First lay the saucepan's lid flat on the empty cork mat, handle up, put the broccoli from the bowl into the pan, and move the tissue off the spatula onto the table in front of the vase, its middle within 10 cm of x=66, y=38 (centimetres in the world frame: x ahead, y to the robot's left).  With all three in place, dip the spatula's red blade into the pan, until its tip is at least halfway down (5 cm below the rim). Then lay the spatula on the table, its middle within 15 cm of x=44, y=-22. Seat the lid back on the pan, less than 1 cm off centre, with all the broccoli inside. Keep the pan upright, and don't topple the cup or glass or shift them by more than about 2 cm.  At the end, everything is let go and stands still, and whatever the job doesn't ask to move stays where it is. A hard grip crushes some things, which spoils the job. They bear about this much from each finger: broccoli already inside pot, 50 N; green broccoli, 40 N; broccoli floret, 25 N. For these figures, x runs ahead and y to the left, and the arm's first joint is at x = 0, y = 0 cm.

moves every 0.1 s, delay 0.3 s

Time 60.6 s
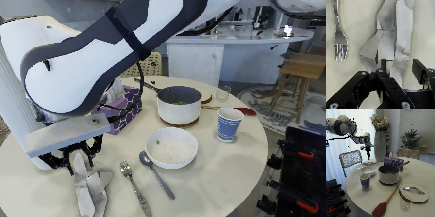C529 R444585327499600500417499445041e559482323

R555476526501490497500
R553484525501491498500
R551489525500491499500
R547491525500492501500
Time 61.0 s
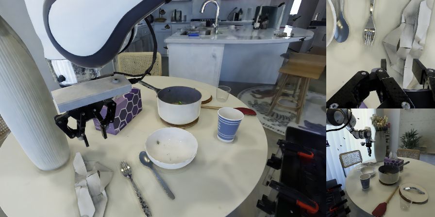C529 R454570337500600501422500437041e568467327

R546493527500492502500
R546495528501492502500
R545495527501492502500
R546495527501492502500
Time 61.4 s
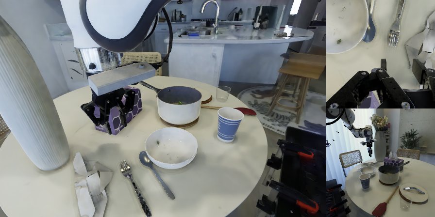C529 R467568345503600500427502431041e576459329

R546495527501492502500
R544495527501492502500
R544495528501492502500
R544494529501492502500
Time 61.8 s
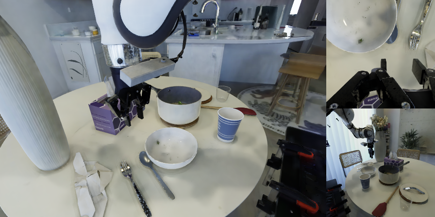C529 R478568354503600501432502427041e583453331

R543494529502493502500
R544494530502493502500
R544495530502492502500
R543495529502492502500
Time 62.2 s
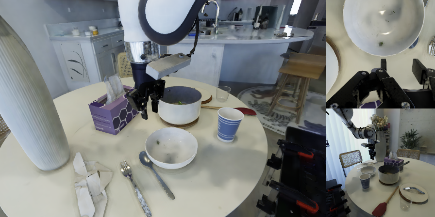C529 R489568363503600501437503423041e590449332

R543495529501492502500
R543494530501493502500
R542494529502493503500
R542494530502493503500
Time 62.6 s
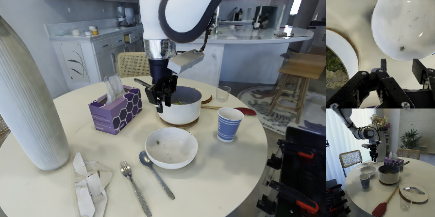C529 R499568371504600501441503419041e595446332

R542495529502492503500
R541495528502492502500
R541495529502492502500
R541494529502492502500
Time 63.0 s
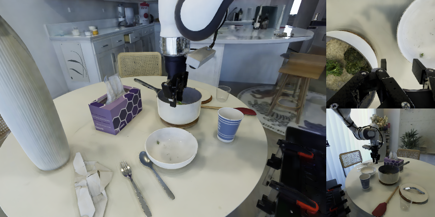C529 R511568382504600501447503415041e601443333

R540494529502493503500
R540494529502493503500
R541495529502492502500
R540495528502492502500
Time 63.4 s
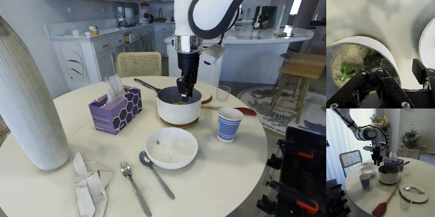C529 R523568391504600502452504412041e605441333

R539495528502492502504
R539495529502492503500
R538495528502493503500
R539495529502493502500
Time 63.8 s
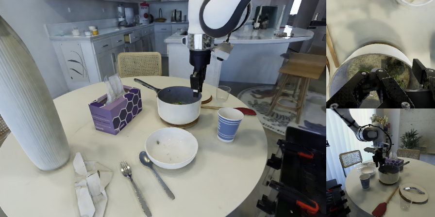C529 R534568400504600502458504409041e609440333

R540495530502492502500
R538495529502492502500
R538498529502492502500
R538501529502492502500
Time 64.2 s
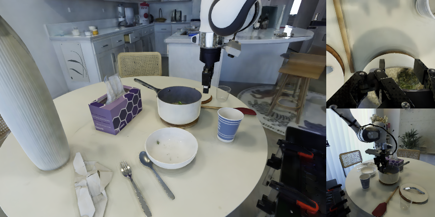C529 R545568409504600502463504407045e612439334

R536503528502492502500
R535509528502493502500
R533515528502494502500
R530519527502495502500
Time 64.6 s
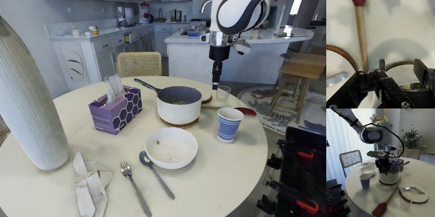C529 R556568418504600502470504405045e614439336

R522517521502496502500
R516517518502497502500
R512516515502498502500
R510515514503498502500
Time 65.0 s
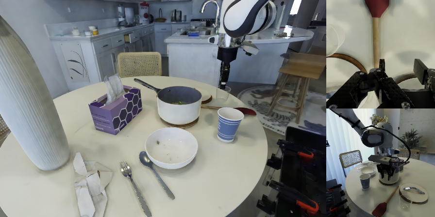C529 R566571425503600503474503404045e615440339

R509513513503498501500
R509511512502498501500
R508509511
R507508512502499501500
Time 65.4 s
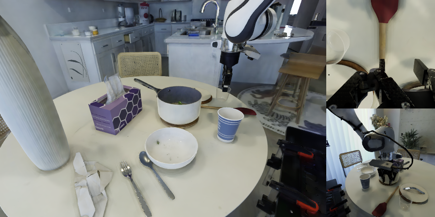C529 R570576428503600503475503403045e615441342

R507507513503499502500
R506507513503499502500
R506506512502498501500
R505504510
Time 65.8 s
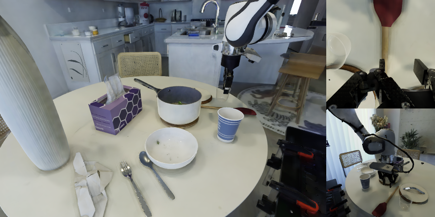C529 R572579429503600502475503403045e614442344

R503502509
R501500509503499501500
R501499510503499501500
R501499508
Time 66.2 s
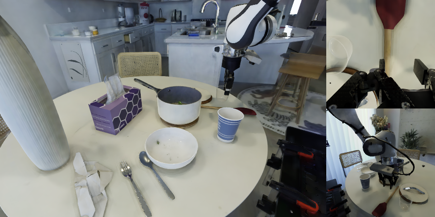C529 R573581430503600502475503403045e614443346

R500500505
R499500502
R498501501
hold
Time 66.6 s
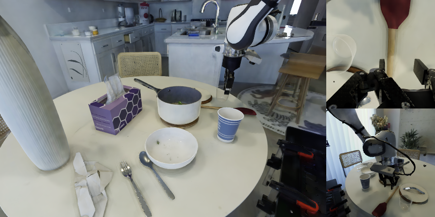C529 R574581432502600504476505403045e614443346

hold
hold
hold
hold
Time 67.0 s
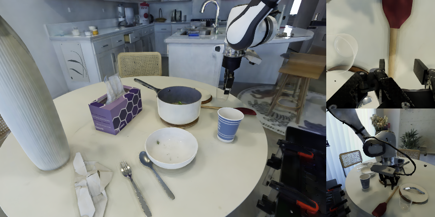C529 R573581433502600505476505403045e614443346

hold
hold
R500512500
R499525501
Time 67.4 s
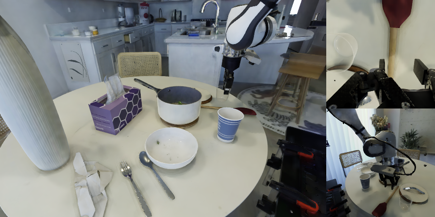C529 R573581433502600505476505403045e613444347

R499538501500502500490
R499544502500502500490
R499537502499502500492
R499532502
R498525503
R498521504
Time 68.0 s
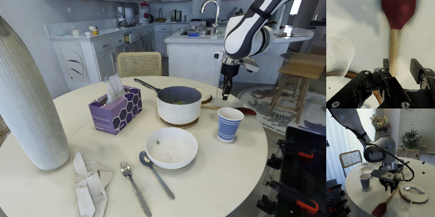C529 R573590433502600505475505403035e610447351

R498518503
R499515502
R499512502
R499511502
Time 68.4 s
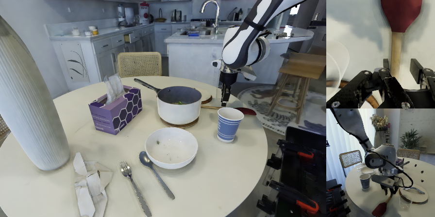C529 R573598433502600504475505403035e607451356

R499510501
R499508501
R499507501
R499506501
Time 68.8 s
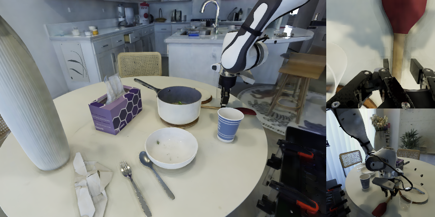C529 R573602433502600504475505403035e606453358

R499504501
R499503500
hold
hold
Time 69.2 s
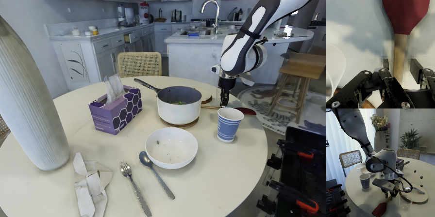C529 R573604434502600504475505403035e605455359

hold
hold
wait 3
R499500500500500501491
R499500500500500501491
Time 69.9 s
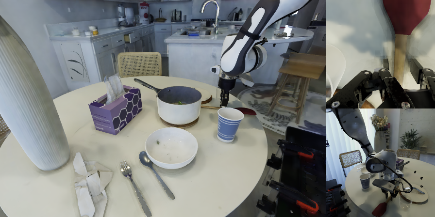C529 R573605434502600505475505403035e605455360

R499500500500500500494
hold
hold
hold
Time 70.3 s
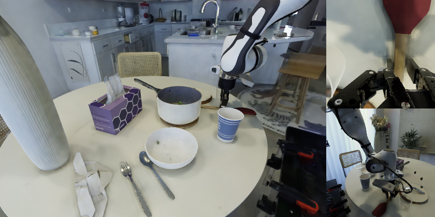C529 R573605434501600505474505404025e606455360

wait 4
R500500500500500500475
R500500500500500500475
R500500500500500500478
R500500499500500500484
R500500500500500500484
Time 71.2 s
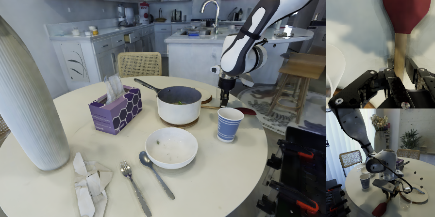C529 R573605434501600504474505404020e606455360

R500500500500500500484
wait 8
R508492495
R516484490
R520469488500500502490
R524454486500500504490
R525436484499499507490
R525424480498499509490
R524417476498499511490
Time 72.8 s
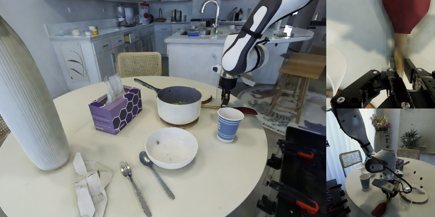C529 R575603434501600505474505404017e607453358

R518436477498499508490
R517437476499499509490
R509442478500503510490
R504440482502507512490
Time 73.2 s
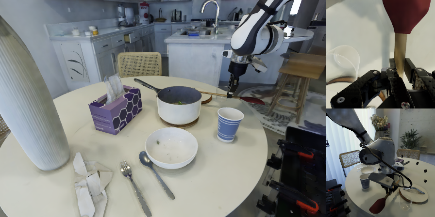C529 R580585434492600505472503404017e616444349

R493445486502509512490
R484451489503510511490
R474463491502509508490
R467473494501509506490
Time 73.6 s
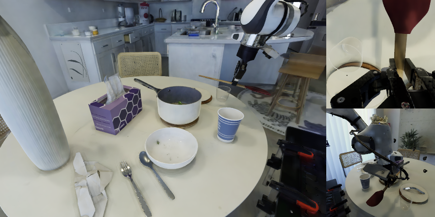C529 R581571432484598507468501405017e623438338

R462481497501509504490
R458485502501509504490
R456486508502509504490
R456488511502509503490
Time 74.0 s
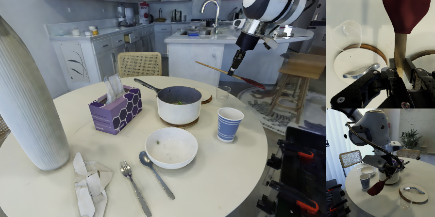C529 R573558432475596513459501409017e625436330

R456491514502509503490
R457493516503508502490
R457494517503508502490
R457493517503508502490
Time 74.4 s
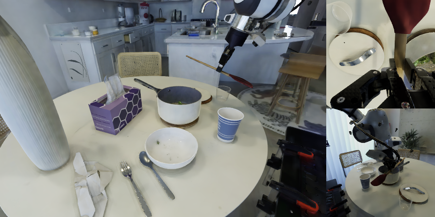C529 R559554432472595516451500413017e623436330

R456493517503508502490
R455492517503508502490
R455492517503508502490
R455492517502508503490
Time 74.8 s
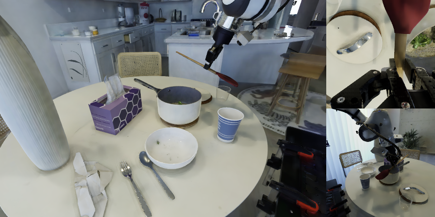C529 R546551435471593520445500417017e619437333

R455492518502508503490
R455492519503508503490
R455491519503509502490
R455492519503509502490
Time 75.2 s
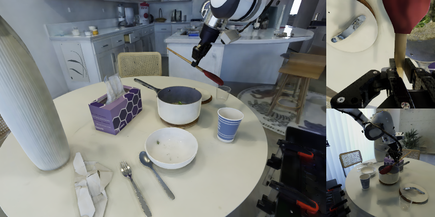C529 R532549438469592524439500421017e614440337

R455492519503509502490
R456493520503509502490
R460504516506509504490
R465514512508509506490
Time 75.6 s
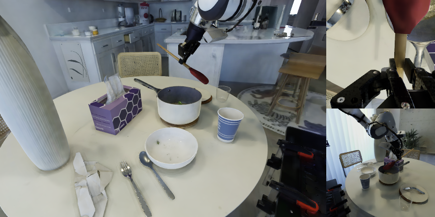C529 R518546441468591528433499426017e609443341

R480528504509506507490
R495536497510504507490
R505528496507502505490
R513526493506501504490
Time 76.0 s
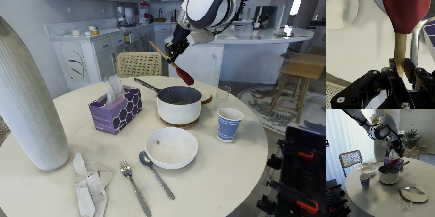C529 R506547443466587535427499432017e602446344

R514519491506501504490
R515517491506501504490
R512513490505501503490
R510512491504500503490
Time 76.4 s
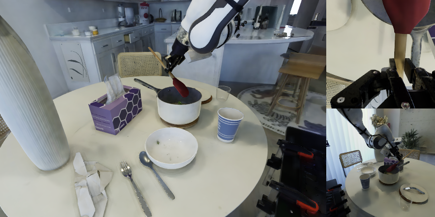C529 R504557442462583541426499433017e598449346

R509510492503500502490
R509509494503500502490
R509508495503500502490
R508507495503500502490
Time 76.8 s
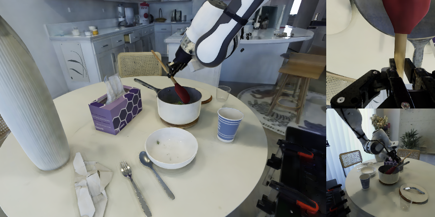C529 R507562440459579545425500433017e595451345

R508507494502500502490
R508507494502500502490
R508505495
R507503497
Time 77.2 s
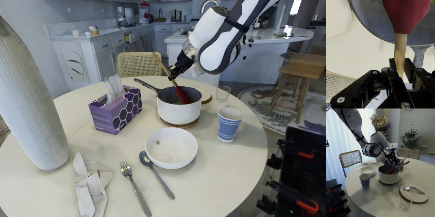C529 R508565439458577547426500433017e594452345

R505500498
R504498498
R504498498
R504498498
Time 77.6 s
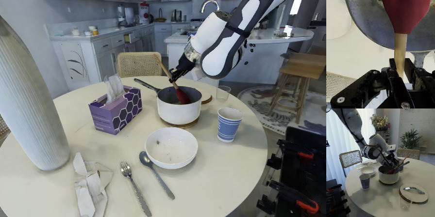C529 R509567438457576548426500433017e593452346

R504498498
R504499498
R503498498
R502498499
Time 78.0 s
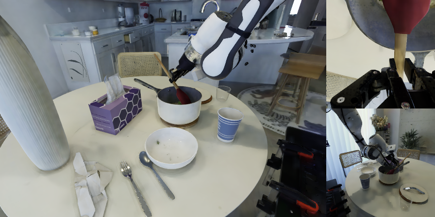C529 R509567438456576548425500433017e593452345

R501497499
R501497499
R501498499
R501498499
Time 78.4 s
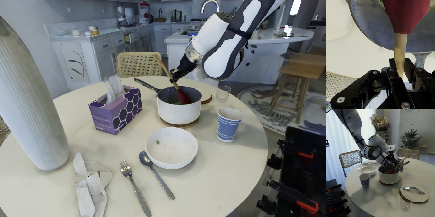C529 R510568438456576548425500433017e593452345

hold
hold
hold
hold
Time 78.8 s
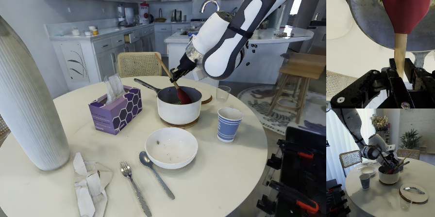C529 R510567437456576549426500433017e593452345

hold
R496490505498500497490
R492478510495500495490
R485459518492500492490
R479442525489500491490
R488439524488501490490
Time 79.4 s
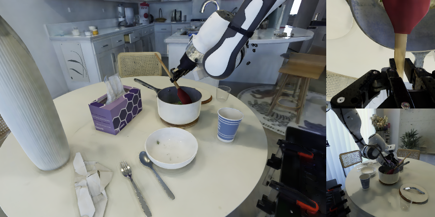C529 R510566437457577548425500433017e594451345

R499444518487501489490
R515467503489503492490
R525488490491503495490
R532505480493504497490
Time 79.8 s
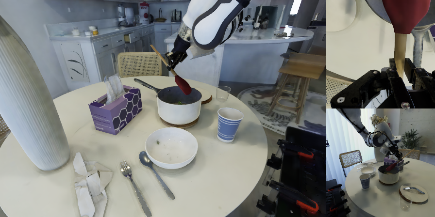C529 R507551442466585541424501435017e601447344

R537513475493504498490
R541514471494505499490
R544511471494506499490
R545508471495507500490
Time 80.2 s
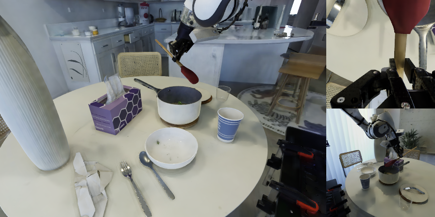C529 R514545442473589536421501438017e606443341

R545506471496507500490
R544506471496507500490
R544506472496506500490
R543506473497506500490
